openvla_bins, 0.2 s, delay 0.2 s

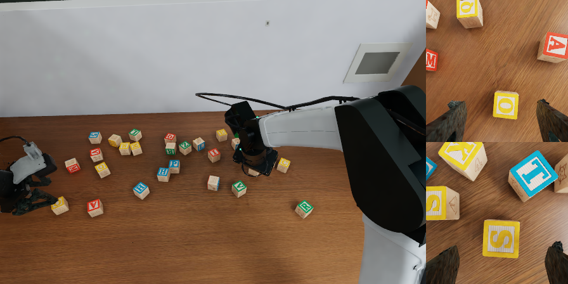R 128 61 669, 21 30 93, 87 37 -32, 58. L -414 125 569, 37 34 86, 61 61 -50, 63. Camera 569, 1 -72 -70

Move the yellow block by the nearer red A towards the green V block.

128 128 128 129 128 128 147 128 127 128 129 129 128 158
